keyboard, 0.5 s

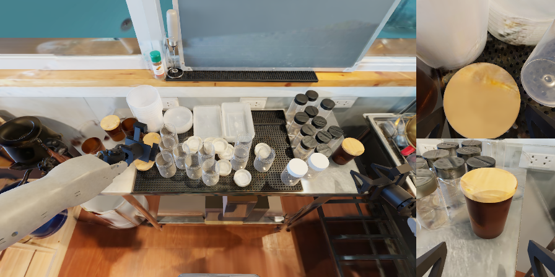R 540 653 314, -27 31 91, 96 -1 29, 82. L -236 695 450, 27 64 72, 94 0 -35, 80. Base. Head 0 55. Camera 721, 0 82 57, 100 0 0

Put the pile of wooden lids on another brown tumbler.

R> z2 L> a1 r3 w3 x3
